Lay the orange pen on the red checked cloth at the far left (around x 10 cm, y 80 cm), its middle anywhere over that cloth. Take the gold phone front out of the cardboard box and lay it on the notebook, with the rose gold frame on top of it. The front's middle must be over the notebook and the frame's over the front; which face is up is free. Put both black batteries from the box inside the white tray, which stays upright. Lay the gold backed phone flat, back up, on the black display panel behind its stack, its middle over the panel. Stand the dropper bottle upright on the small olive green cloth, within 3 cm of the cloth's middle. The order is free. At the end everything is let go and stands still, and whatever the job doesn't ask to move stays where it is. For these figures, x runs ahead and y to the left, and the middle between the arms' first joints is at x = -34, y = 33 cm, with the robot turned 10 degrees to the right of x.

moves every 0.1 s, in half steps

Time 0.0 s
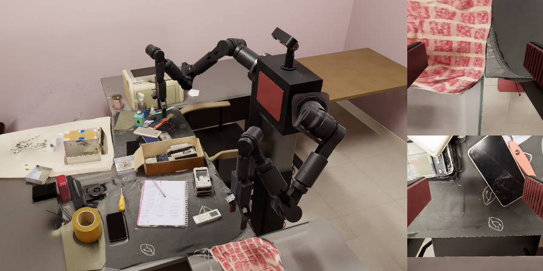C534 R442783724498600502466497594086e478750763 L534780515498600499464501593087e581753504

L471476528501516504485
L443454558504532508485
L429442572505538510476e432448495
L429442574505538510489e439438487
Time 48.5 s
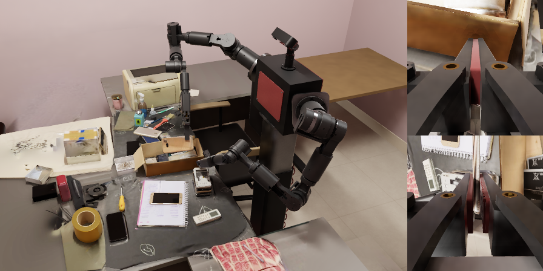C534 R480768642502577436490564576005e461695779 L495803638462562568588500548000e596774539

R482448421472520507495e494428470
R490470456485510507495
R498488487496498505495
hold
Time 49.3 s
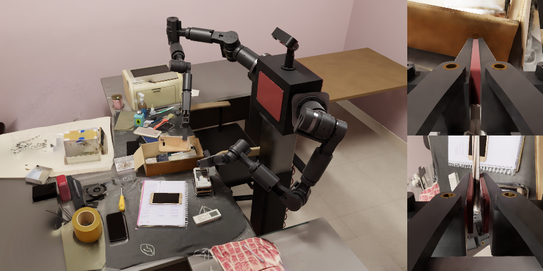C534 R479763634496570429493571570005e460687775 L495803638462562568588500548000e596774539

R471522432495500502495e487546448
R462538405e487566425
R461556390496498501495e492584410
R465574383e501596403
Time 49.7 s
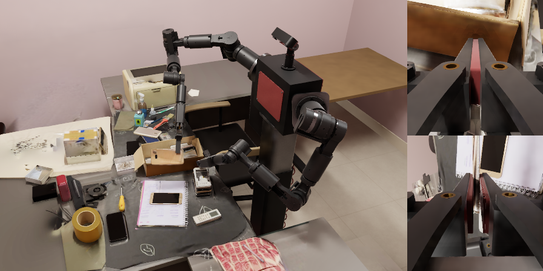C534 R471769616495568427490573568005e458699762 L495803638462562568588500548000e596774539

R477592387e514602397
R490604397501502496495e526600399
R504608412504502495495e535592408
R514602431506502496495e539578422
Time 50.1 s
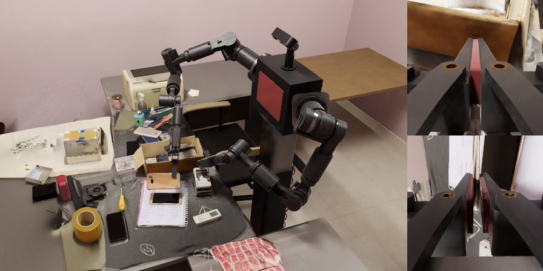C534 R467792594495569428492572569005e462719741 L495803638462562568588500548000e596774539

R519584452503502497495e534560442
R516554472503500499495e523536466
R509522488e510516484
R503504497
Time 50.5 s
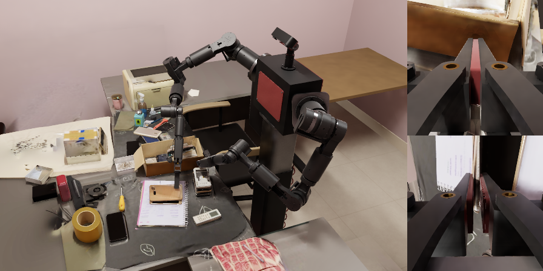C534 R469801589496570429493571570005e467727734 L495803638462562568588500548000e596774539

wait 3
R500504500
R500504500
R500504500
R500506500
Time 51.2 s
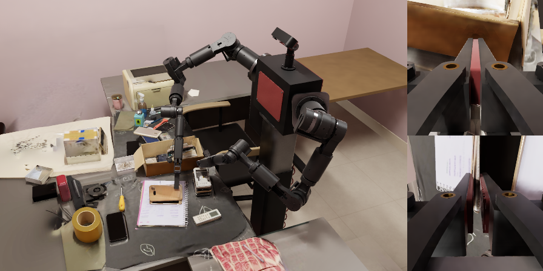C534 R469801589496570429493571570005e467727734 L495803638462562568588500548000e596774539

R500506500
R500506500
R500504500
R500504500
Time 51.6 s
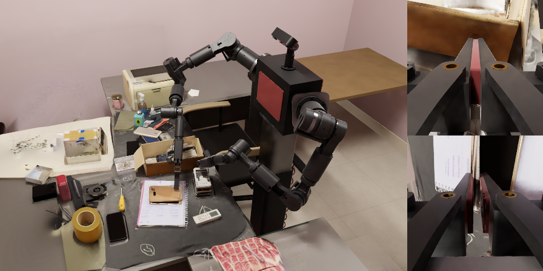C534 R469802589496570429493571570005e467727734 L495803638462562568588500548000e596774539

R500506500
R500506500
R500506500
R500500500
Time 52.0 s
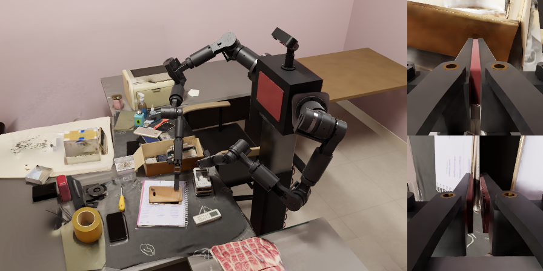C534 R469802588496569428493572569005e467728734 L495803638462562568588500548000e596774539

R500500500
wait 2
R493502502500500500514
R487500502500500500513
R490504505500500500522
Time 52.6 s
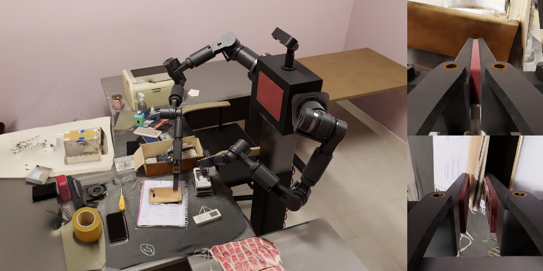C534 R468803589496570428492571570013e467728734 L495803638462562568588500548000e596774539

R495508507500500500514
R498514512500500500511
R498516516500500500505
R496516522
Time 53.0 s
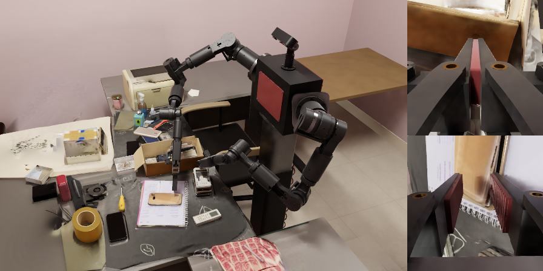C534 R467805591495570429492571570028e467729736 L495803638462562568588500548000e596774539

R498514525
R497510526
R497506526
R497462520500500500506
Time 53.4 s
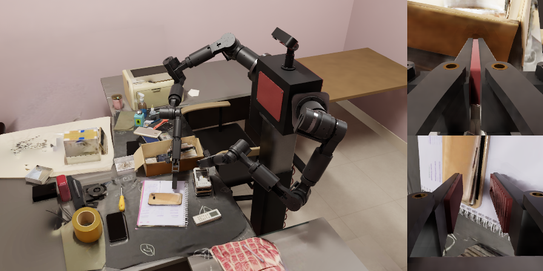C534 R466807596495570429491571570028e466729740 L495803638462562568588500548000e596774539

R497422514500502500506
R501412520506498500506
R506422532512494502500
R510436548520490503500
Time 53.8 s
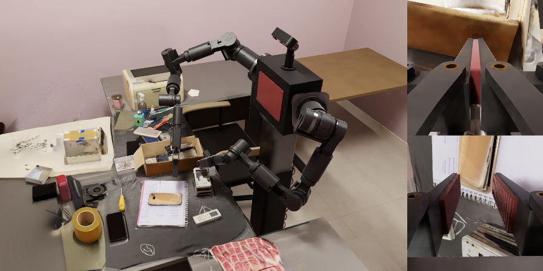C534 R468792603497575434490566575033e461717743 L495803638462562568588500548000e596774539

R514448560526488503500
R517452566531488503496
R519452566531488503500
R519452564529490502494
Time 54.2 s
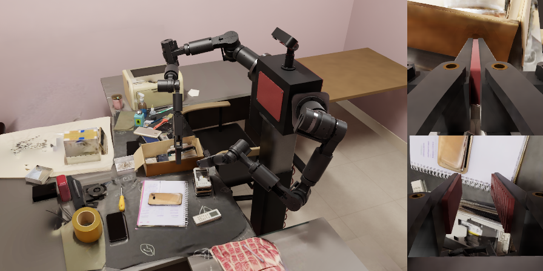C534 R471783617500588452482548586029e459705740 L495803638462562568588500548000e596774539

R517454566529490502500
R510470538518492502500
R504486508
hold
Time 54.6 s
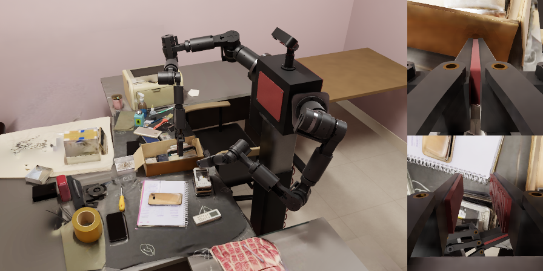C534 R473778623501592461478538590027e459699737 L495803638462562568588500548000e596774539

hold
hold
R506506513504498499500e500506500
R521520548515494499500e502518501
R536534589527490501500e502530501
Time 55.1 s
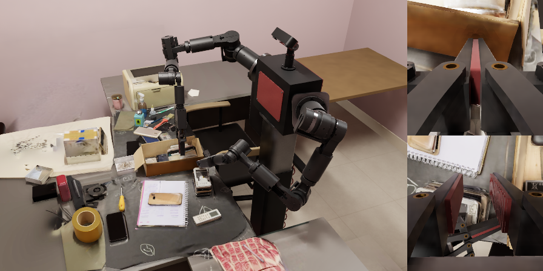C534 R476781630502595469476531592027e459701737 L495803638462562568588500548000e596774539

R538536618533486501500e504540501
R534530625535486502500e506542502
R525520609531490503500e506538500
R515508571518492502500e504526499
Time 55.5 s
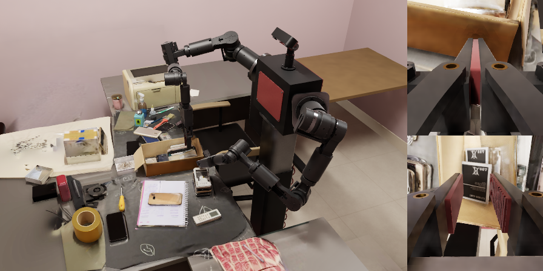C534 R481786652503599490468510594027e460708737 L495803638462562568588500548000e596774539

R504502529508496501500e502512501
R501502504
hold
hold
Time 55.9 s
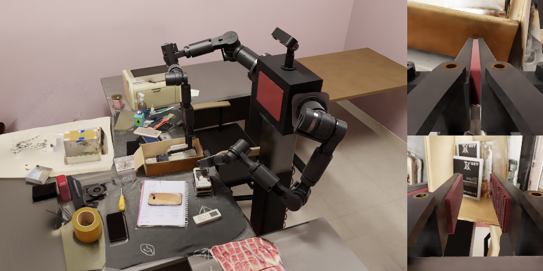C534 R482786655502600493466507594027e460711737 L495803638462562568588500548000e596774539

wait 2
R507542498500504500500e505522504
R525622501500512500500e516562508
R534642506501512498500e519572511
R524580509e512542507
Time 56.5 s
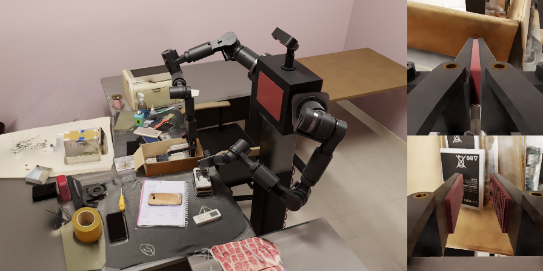C534 R486804656502600493471507596027e462719738 L495803638462562568588500548000e596774539

R508520503
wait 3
R501502498
R501504498
R500506500
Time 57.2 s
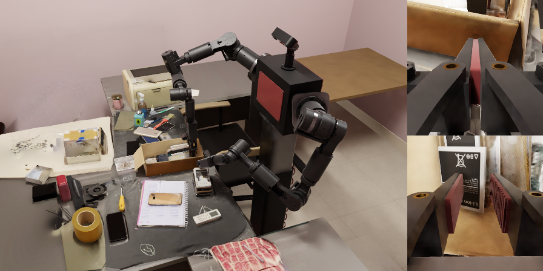C534 R487807655502600493472507596027e463720739 L495803638462562568588500548000e596774539

R500506500
R502506501
R503506499
R501506498
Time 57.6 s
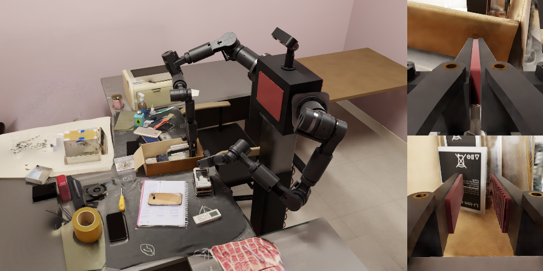C534 R487808655502600493472507596027e463721739 L495803638462562568588500548000e596774539

R501506498
R500506500
R500504500
R501504498499502502500
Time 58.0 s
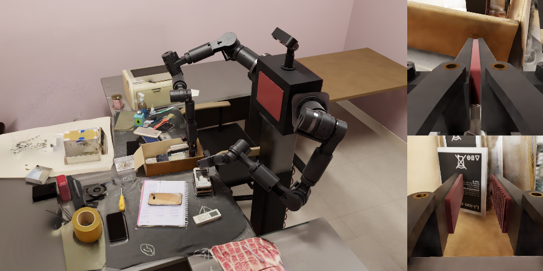C534 R487809655502600493473507596027e463721738 L495803638462562568588500548000e596774539

R503506499
R500506500
R500506500
R500500500
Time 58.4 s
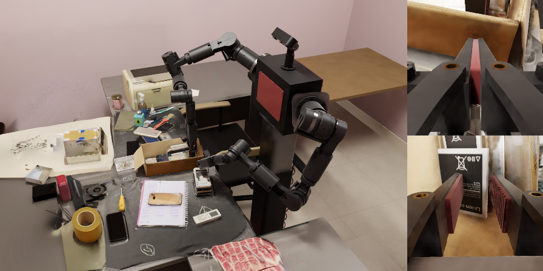C534 R487809654501600492473508596027e463722739 L495803638462562568588500548000e596774539

R500500500
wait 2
R503502497
R506502496501496498500
R506498496489498496500
R502492494477502494500
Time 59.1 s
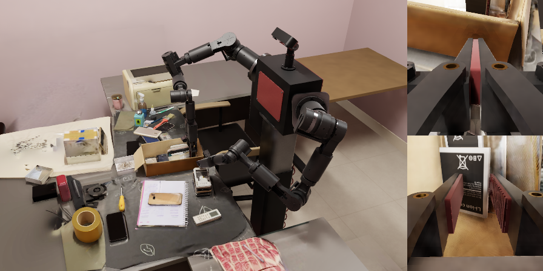C534 R487810654502600490472510596027e463722740 L495803638462562568588501548000e596774539

R501490496469502491500
R499490497465502490500
R498490499465504490500
R498490499465506490500
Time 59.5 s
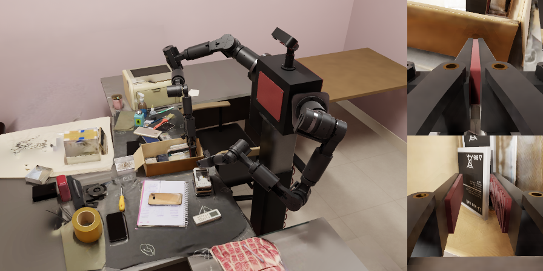C534 R488807652510593464476538589027e463721763 L495803638462562568587501548000e596774539

R497494503471506492500
R497496501477506494500e508478571
R500498500489502496500e501480532
R500502500
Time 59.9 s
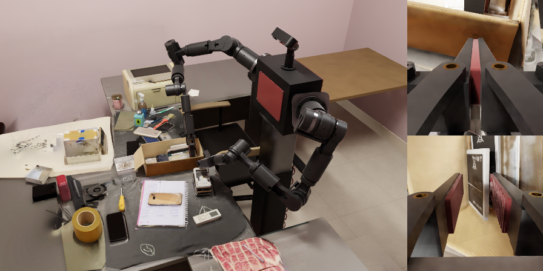C534 R487806652512587451479550584027e464719775 L495803638462562568587501548000e596774539

R501500496
R502500494
R501502496
R501502496499500502491e495486496
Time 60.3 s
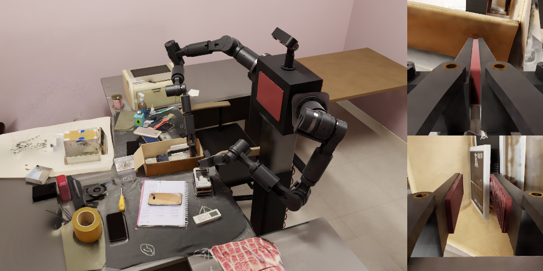C534 R489806651513586451479550584026e464719775 L495803638462562568587501548000e596774539

R501502496500500500491e494484494
R500500494500500500494
R499500496
R501502496
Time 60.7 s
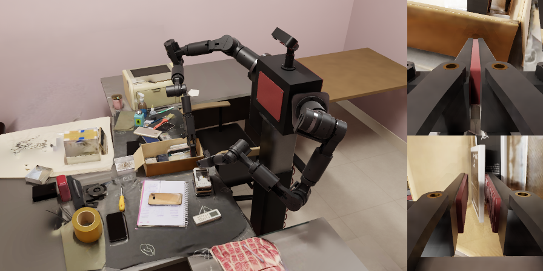C534 R489806651512587451479550584016e463717773 L495803638462562568587501548000e596774539

R501504496
R501504498
R500502500500500500484e496488499
R500500500500500500484e496486499
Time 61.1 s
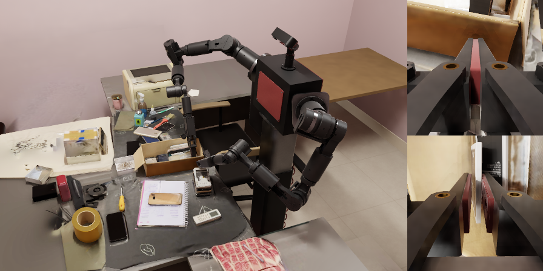C534 R489807650513587452479550584010e463717773 L495803638462562568587501548000e596774539

R498498499500500500491
hold
hold
hold
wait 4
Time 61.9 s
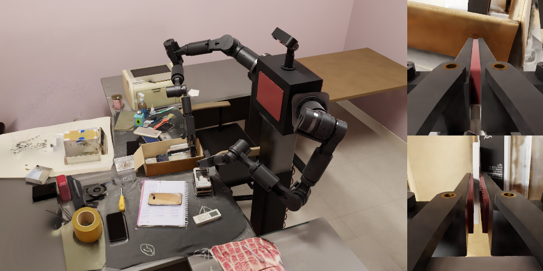C534 R489807650512586451479550584005e462715773 L495803638462562568587501548000e596774539

R493478508
R486458516
R476426519
R472404518
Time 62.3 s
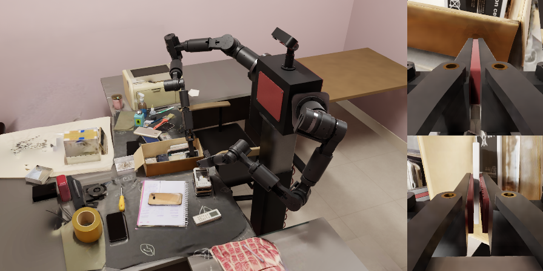C534 R485797653513587452480550584005e462708776 L495803638462562568587501548000e596774539

R464398512
R460402511499502502496e496424518
R448420503500518500496e497434509
R436436496503534499496
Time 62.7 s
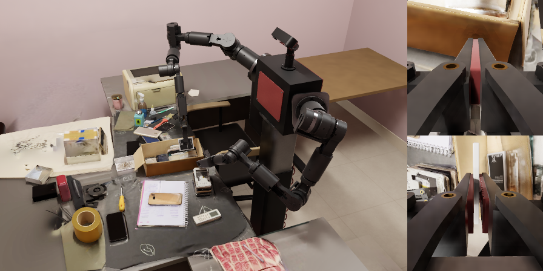C534 R477779655509587451488550586005e461695779 L495803638462562568587501548000e596774539

R429448491504536499496
R427452491504534501496
R426454488504536499496
R428454489504536499496
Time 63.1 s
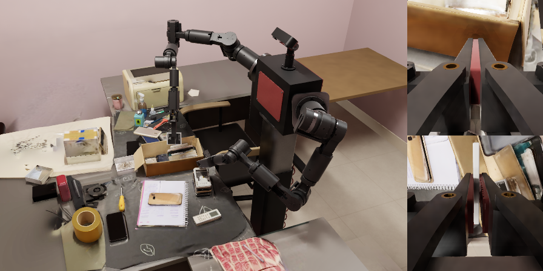C534 R462770654497589454513546588005e460691776 L495803638462562568587501548000e596774539

R459470490502520501496e497482486
R488488493e499486496
hold
hold
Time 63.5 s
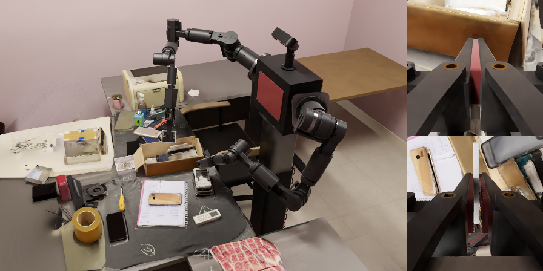C534 R458767653494589455518546587005e459689774 L495803638462562568587501548000e596774539

hold
R491500495498502499496e500502500
R466498483497510501496e497508486
R431498469499522502496e493518468
R401500456499532502496e489528447
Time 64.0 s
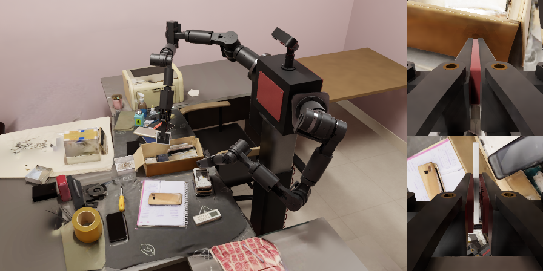C534 R448767649489589455527546584005e458692769 L495803638462562568587501548000e596774539

R382502449497540501496e490534435
R373510450498546499496e492538423
R373518458501552498496e495540413
R382530468502556494496e502540407
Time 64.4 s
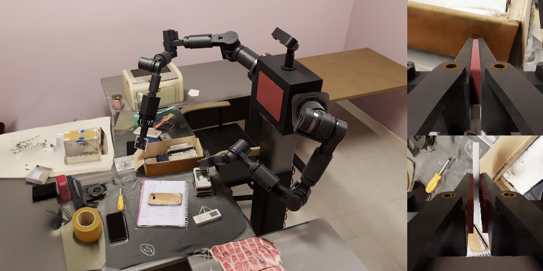C534 R422770640474589461556546569005e457699754 L495803638462562568587501548000e596774539

R399542481505556493496e507538405
R419552494507554492496e512536407
R441556504510548491496e517532412
R462558510510544491496e520526422
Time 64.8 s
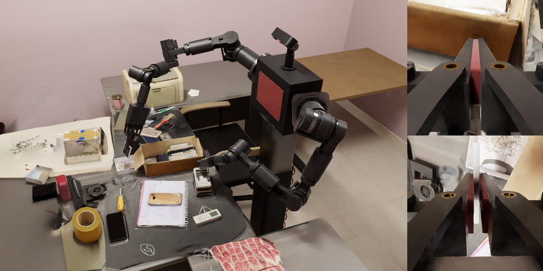C534 R406780640468592477581539544005e459706737 L495803638462562568587501548000e596774539

R478552513509536493496e519520435
R491542514508526495496e516516450
R497524509506516496496e512508468
R501510503503506499496e505502485
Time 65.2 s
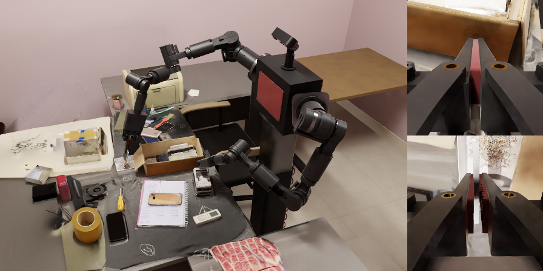C534 R404787642468594487588534532005e462709728 L495803638462562568587501548000e596774539

hold
hold
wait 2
R477534511e502514501
R435598540500504500496e508540507
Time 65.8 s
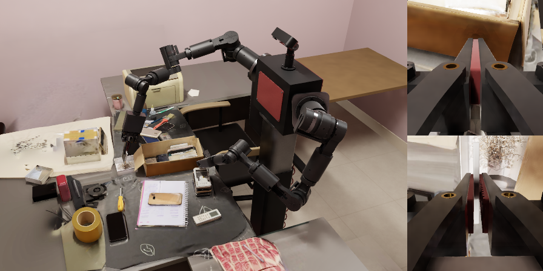C534 R402789642468594487588535532005e462709728 L495803638462562568587501548000e596774539

R426618558501506498496e509546510
R462572540e506526506
R491520512
hold
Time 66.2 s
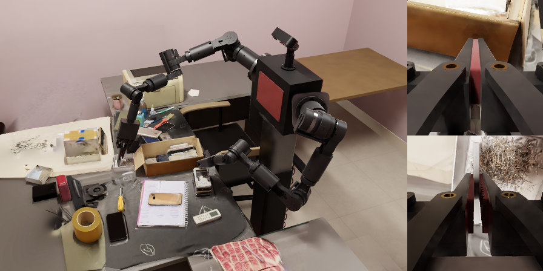C534 R392805651468594489589534530005e463715729 L495803638462562568587501548000e596774539

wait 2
R500502500
R500504500
R500504500
R500506500
R502506501
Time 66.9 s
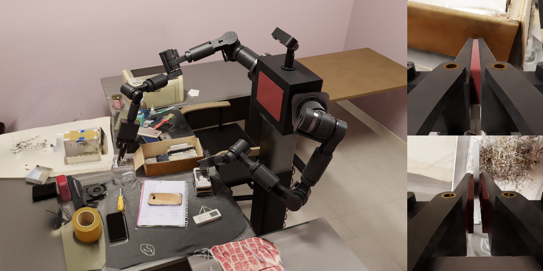C534 R392805650468594489589534530005e463715729 L495803638462562568587501548000e596774539

R502506501
R500506500
R500506500
R500506500
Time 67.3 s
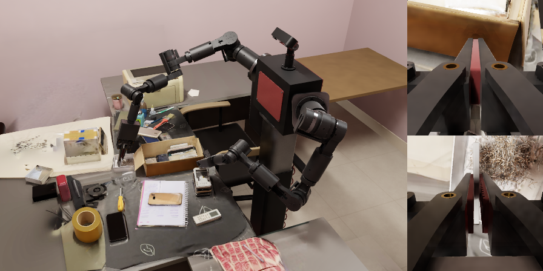C534 R392806650468594488589534530005e463716729 L495803638462562568587501548000e596774539

R500506500
R500506500
R500500500
R500500500
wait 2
R504496501502500494514
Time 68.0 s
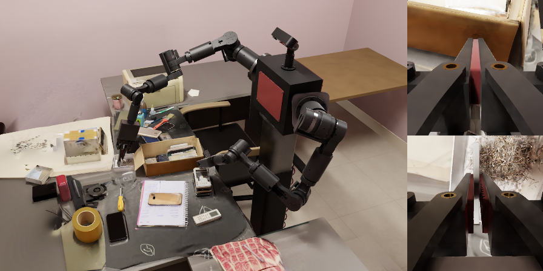C534 R392806650468594488589534529005e464716729 L495803638462562568587501548000e596774539

R506490502504500489511
R513498505505502485513
R522506504504502482506
R528508506504502484500
